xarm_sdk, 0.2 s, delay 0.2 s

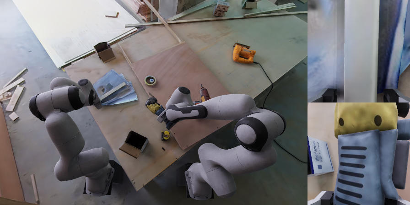R 337 -93 168, -21 30 -93, 69 -62 -36, 52. L 504 458 22, -1 0 -100, -76 -65 1, 54. Camera -93 -6 1224, 45 0 -89, 3 -100 2
right.set_servo_cartesian([336.8, -92.9, 168.4, -159.0, -4.2, 46.5])
right.set_gripper_position(565)
left.set_servo_cartesian([504.4, 457.9, 21.9, 179.4, 0.1, -49.6])
left.set_gripper_position(587)

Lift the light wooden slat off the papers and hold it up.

right.set_servo_cartesian([396.6, -135.3, 162.3, -159.2, -6.9, 37.1])
right.set_gripper_position(116)
left.set_servo_cartesian([504.1, 459.0, 25.2, 179.8, 0.0, -49.6])
left.set_gripper_position(0)
